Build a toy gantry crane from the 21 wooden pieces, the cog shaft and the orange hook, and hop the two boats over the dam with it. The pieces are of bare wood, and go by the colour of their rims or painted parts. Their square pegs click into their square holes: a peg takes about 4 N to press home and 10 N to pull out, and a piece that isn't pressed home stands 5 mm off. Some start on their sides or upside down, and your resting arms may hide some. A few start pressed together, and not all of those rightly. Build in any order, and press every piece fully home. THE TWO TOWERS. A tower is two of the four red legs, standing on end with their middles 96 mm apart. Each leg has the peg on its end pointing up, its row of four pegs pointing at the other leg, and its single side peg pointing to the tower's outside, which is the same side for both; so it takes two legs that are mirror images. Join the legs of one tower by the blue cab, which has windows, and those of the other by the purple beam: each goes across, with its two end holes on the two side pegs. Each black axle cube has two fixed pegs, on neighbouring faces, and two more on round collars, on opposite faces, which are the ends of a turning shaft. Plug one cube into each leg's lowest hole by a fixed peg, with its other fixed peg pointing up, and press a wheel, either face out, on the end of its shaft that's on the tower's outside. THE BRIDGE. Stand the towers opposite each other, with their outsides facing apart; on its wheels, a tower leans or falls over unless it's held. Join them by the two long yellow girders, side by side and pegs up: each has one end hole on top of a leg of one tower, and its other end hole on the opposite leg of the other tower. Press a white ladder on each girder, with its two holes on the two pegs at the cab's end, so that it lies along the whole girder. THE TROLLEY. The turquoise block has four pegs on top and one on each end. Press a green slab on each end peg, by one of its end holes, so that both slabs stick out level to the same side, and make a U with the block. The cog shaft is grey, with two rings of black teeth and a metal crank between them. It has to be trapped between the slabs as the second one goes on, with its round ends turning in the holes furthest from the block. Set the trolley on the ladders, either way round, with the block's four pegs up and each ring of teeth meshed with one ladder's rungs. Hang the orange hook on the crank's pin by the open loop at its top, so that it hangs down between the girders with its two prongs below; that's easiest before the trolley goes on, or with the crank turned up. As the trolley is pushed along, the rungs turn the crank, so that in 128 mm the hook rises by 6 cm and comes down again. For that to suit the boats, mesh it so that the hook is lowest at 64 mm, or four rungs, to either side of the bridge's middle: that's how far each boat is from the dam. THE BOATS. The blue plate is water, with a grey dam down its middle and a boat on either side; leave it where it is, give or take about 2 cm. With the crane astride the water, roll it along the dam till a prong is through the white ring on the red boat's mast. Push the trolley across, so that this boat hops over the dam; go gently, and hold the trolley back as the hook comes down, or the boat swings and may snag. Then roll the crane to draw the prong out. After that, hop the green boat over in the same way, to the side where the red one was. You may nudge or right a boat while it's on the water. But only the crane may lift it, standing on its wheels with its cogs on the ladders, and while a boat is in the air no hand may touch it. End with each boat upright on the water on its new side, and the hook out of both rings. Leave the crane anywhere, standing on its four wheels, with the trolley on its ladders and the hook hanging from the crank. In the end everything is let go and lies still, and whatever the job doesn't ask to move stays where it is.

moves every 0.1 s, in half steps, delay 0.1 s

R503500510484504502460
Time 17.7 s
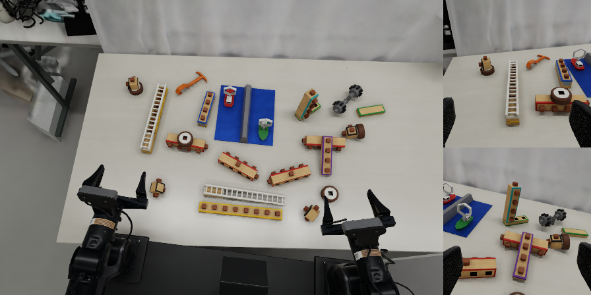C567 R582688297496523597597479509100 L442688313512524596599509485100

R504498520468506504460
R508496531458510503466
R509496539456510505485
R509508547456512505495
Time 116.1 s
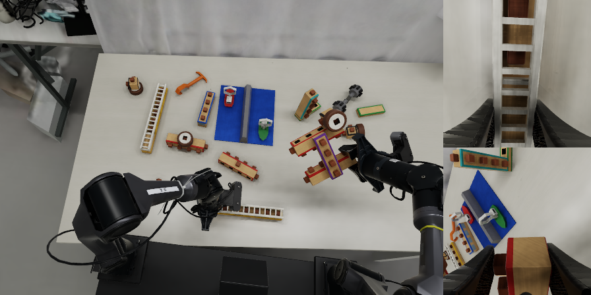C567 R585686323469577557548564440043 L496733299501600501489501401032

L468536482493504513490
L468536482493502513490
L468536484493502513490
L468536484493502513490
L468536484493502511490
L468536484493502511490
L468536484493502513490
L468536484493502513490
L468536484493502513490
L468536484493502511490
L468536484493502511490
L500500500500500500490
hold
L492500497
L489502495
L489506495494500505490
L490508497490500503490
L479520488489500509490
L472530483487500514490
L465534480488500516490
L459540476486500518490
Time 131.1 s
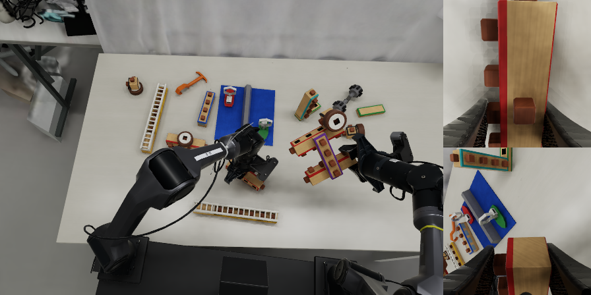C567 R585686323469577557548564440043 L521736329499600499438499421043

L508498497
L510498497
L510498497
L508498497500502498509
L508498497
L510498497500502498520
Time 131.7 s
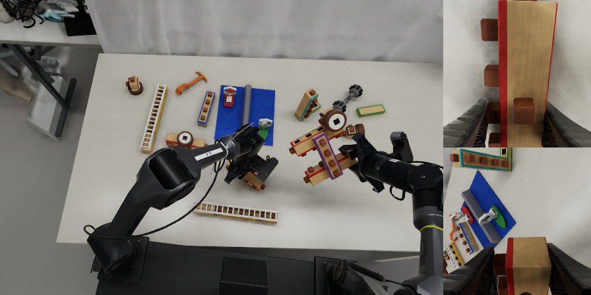C567 R585686323469577557548564440043 L521737329499600499438499421043

L508498497500502498520
L506496497500500500510
L504494500
L502494500
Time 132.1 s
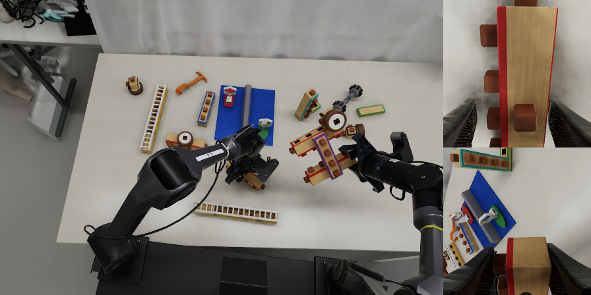C567 R585686323469577557548564440043 L522737329500600500437499422063

L500496500
hold
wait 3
L498474500
L498452500
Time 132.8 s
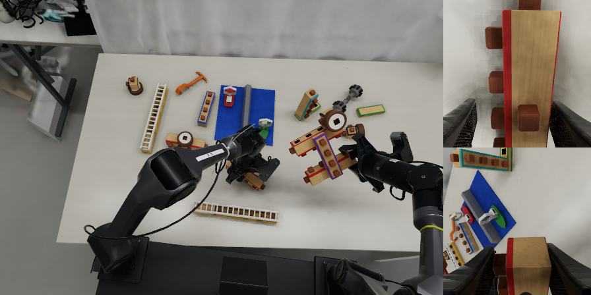C567 R585686323469577557548564440043 L522737329500600500437499422063

L495436509500490498500
L492428517504482496500
L487444530506468495489
L480462540506458495489
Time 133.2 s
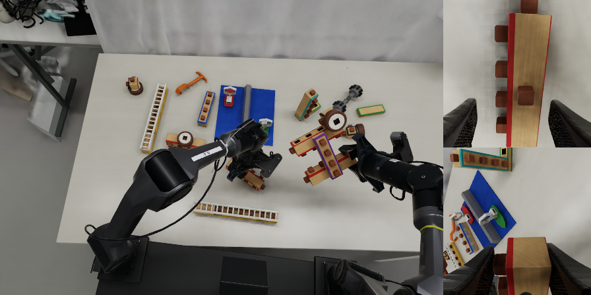C567 R585686323469577557548564440043 L523728330500600500441500419060

L475476547506452495494
L473480549505450493500
L474478551505450493500
L474478551507452493500
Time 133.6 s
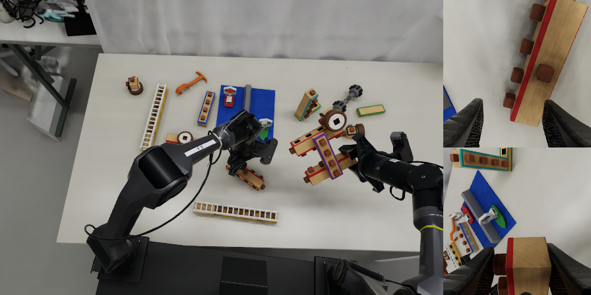C567 R585686323469577557548564440043 L519725336502600502467502406052

L474478551507452493500
L474478551509452493500
L474476553509452493500
L472476554509452491500
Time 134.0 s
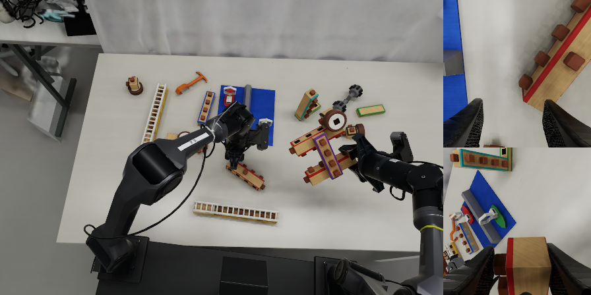C567 R585686323469577557548564440043 L515723342503600503494503400052

L472476556511452491500
L470476556511452491500
L470476552511450491500
L468476552509452491500
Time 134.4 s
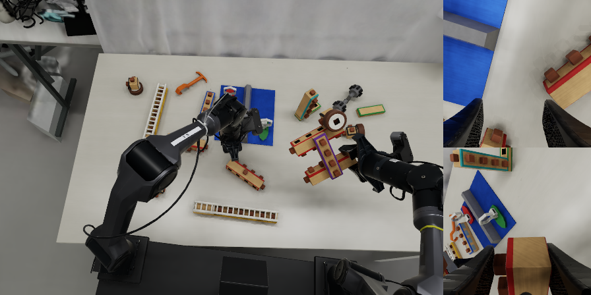C567 R585686323469577557548564440043 L512721347505600507518506402052

L465476550509452491500
L465478550509452491500
L465476550511452491500
L465476550511452491500
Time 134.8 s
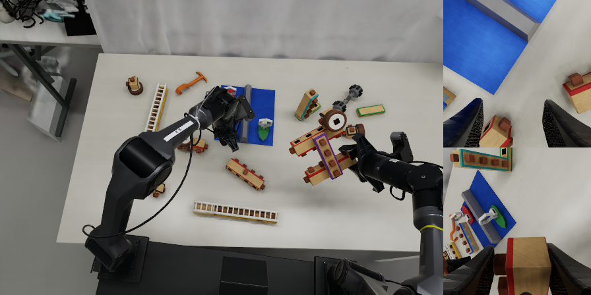C567 R585686323469577557548564440043 L506719354506599510547507412052

L463476550511452491500
L461476549509452489500
L461474549509452489500
L459474547511452489500
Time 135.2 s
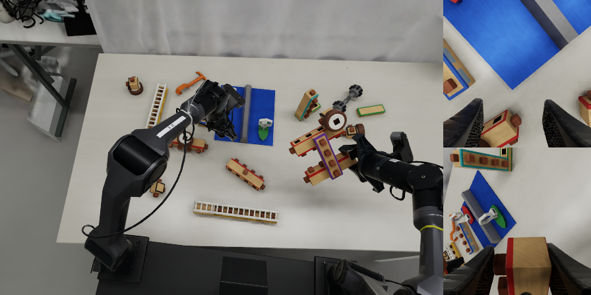C567 R585686323469577557548564440043 L501717360506599514570506428052

L461474547511452489500
L461474547511452489500
L457476545511452489500
L457476545511452489500
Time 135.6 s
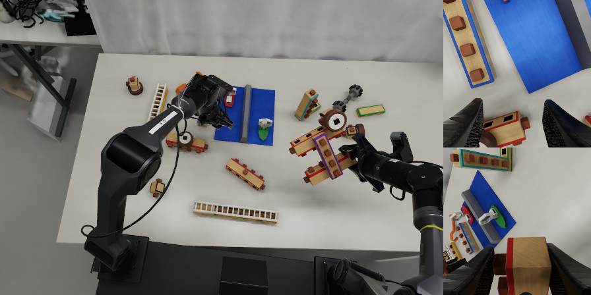C567 R585686323469577557548564440043 L496715365507598518587503450052

L459494549511454489500
L463514548509460491500
L472518539507472493500
L481530528506486497500
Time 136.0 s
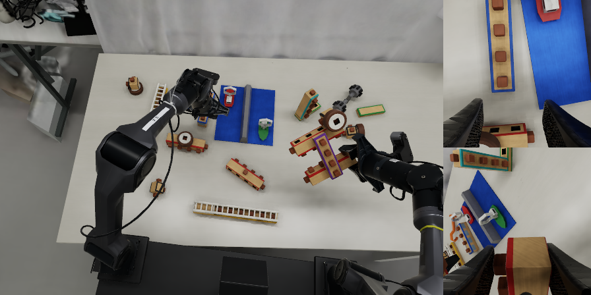C567 R585686323469577557548564440043 L491714371508597523596499472052

L486536522504494502500
L490536519
L490532517
L490526515
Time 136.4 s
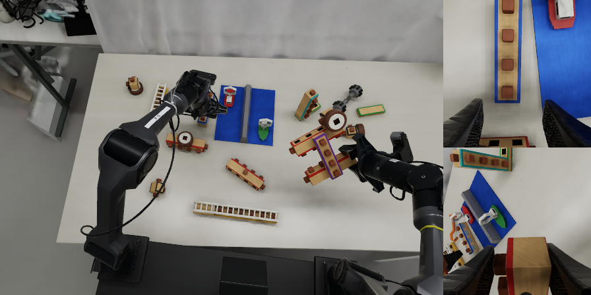C567 R585686323469577557548564440043 L491719373507597523597499474052

L490524515
L490522515
L490522515
L487522514
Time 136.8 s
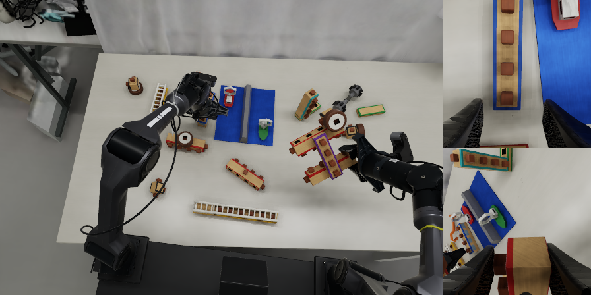C567 R585686323469577557548564440043 L491722374507597524597499474052

L487516514
L487510512
L489506509
L489504509
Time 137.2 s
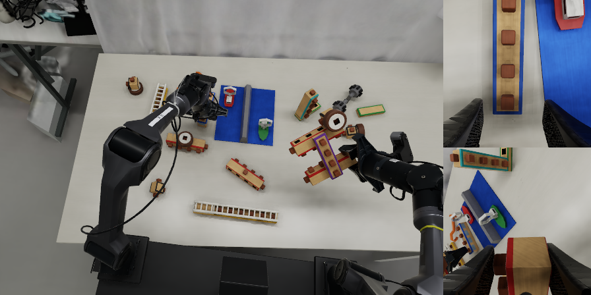C567 R585686323469577557548564440043 L491724374507597523597499474052

L489504509
L489504509
L491504507
L494504505
L496502502
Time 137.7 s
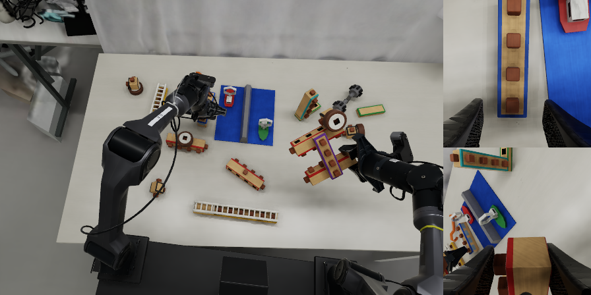C567 R585686323469577557548564440043 L490724375506597525597500474052

hold
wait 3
L503520506
L505534509
L505540511500498498500
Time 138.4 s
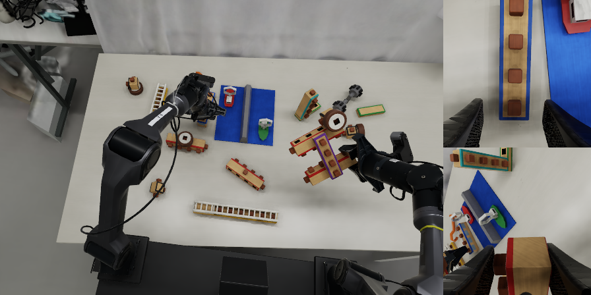C567 R585686323469577557548564440043 L490726376506597525597501474052

L503526510
L503518512
L505514509
L505516509
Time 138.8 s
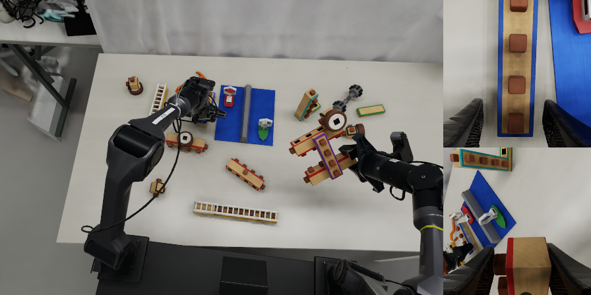C567 R585686323469577557548564440043 L490732377506597524597500475052

L507514509
L507506509
L507504511
L507504511
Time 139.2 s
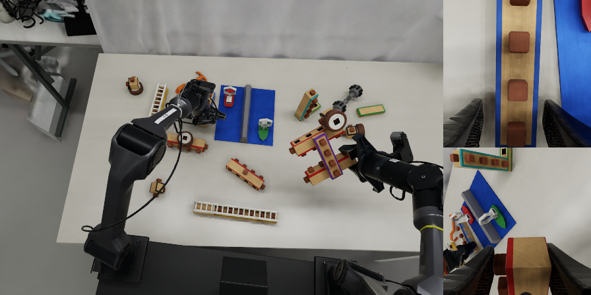C567 R585686323469577557548564440043 L490735377506597524597500475052

L507504511
L505502509
L505498509
L505494509
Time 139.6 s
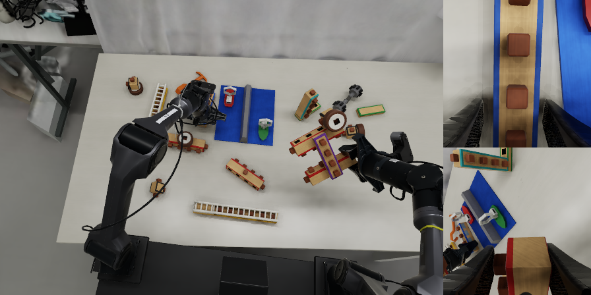C567 R585686323469577557548564440043 L490737377506597524597500475052

L505494507
L505492507504500498460
L505492507504500498460
L505494506502500498464
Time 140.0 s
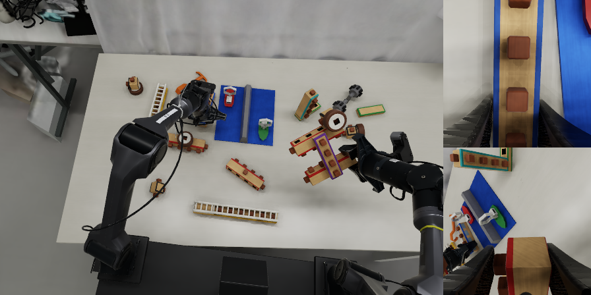C567 R585686323469577557548564440043 L490737378506597525597500475031

L502494504502500500470
L502494504502500500469
L502496502502500500469
hold
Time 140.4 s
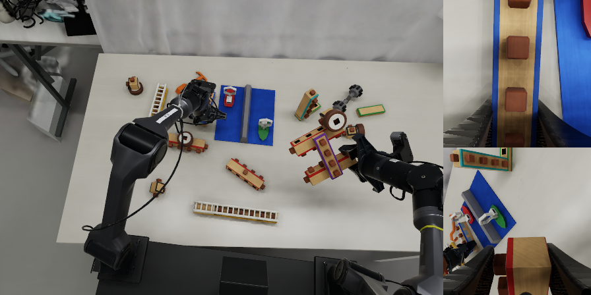C567 R585686323469577557548564440043 L491737378506597525597500475032

hold
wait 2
L500476500
L496454498
L488424497500504500490
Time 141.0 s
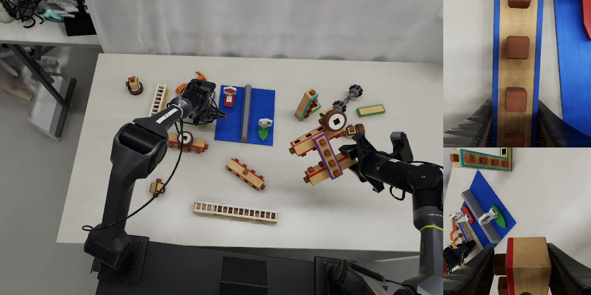C567 R585686323469577557548564440043 L491735379506596526597500475032

L479404496
L476396481498510500490
L475396461496514500490
L499434436494516501490
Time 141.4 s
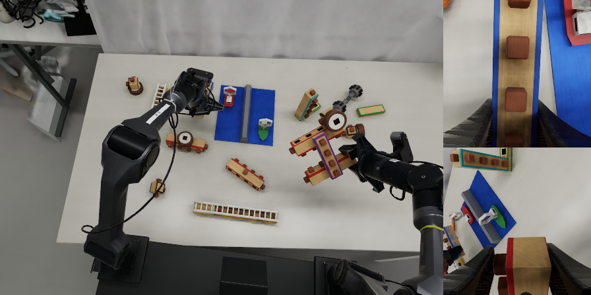C567 R585686323469577557548564440043 L488718378507596527596501471032

L517472418494516501490
L528502410492514501490
L540514409494514501490
L542512413498512498490
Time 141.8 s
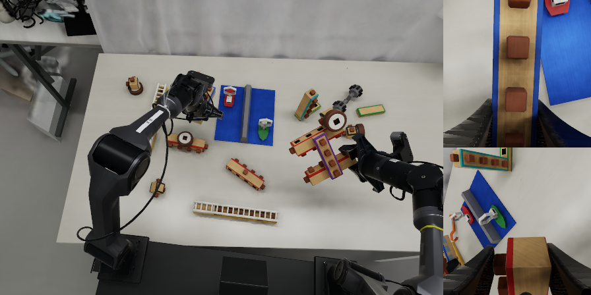C567 R585686323469577557548564440043 L490715365508597524593502463032

L541508419500510498490
L541508419500510498490
L539508419500510500490
L535508419498512500490
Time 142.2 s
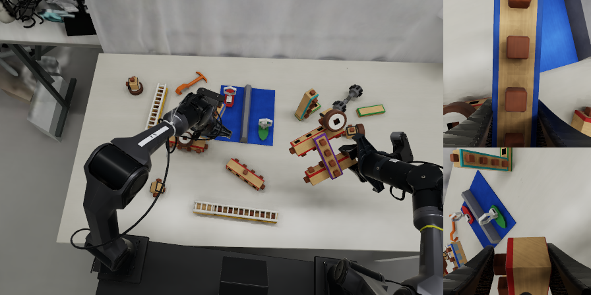C567 R585686323469577557548564440043 L496716354510597523591501458032

L535508419498512500490
L535510418500512500490
L535510419500510500490
L539510421500512500490
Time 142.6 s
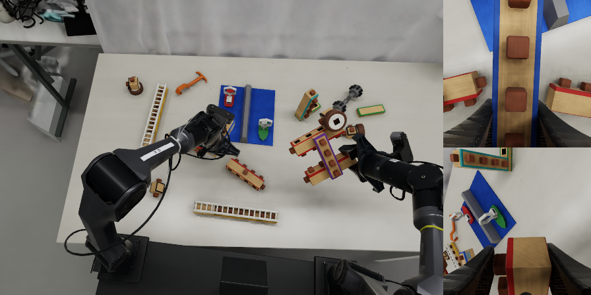C567 R585686323469577557548564440043 L502718339511597522587501452032

L546508424498512500490
L546508428498512500490
L557506451500512502490
L562504475500510502490
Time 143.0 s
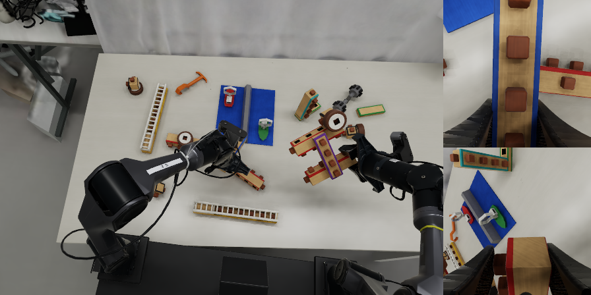C567 R585686323469577557548564440043 L511719328513597521584501446032

L561504491500508502490
L550508494498506504490
L536516496496504504490
L524520495497504506490
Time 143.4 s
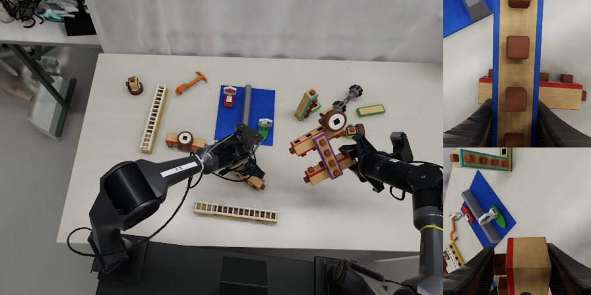C567 R585686323469577557548564440043 L521719329515596522582500443032

L518522496497504506490
L513520494497502506490
L511518495496502504490
L509518495496502504490
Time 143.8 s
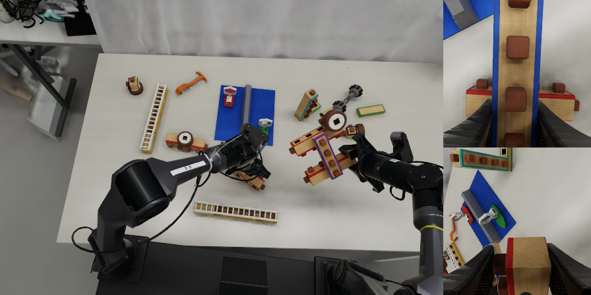C567 R585686323469577557548564440043 L524721329515596522581501442032

L510518497496502504490
L511518495496504504490
L507514493496502504490
L503510492
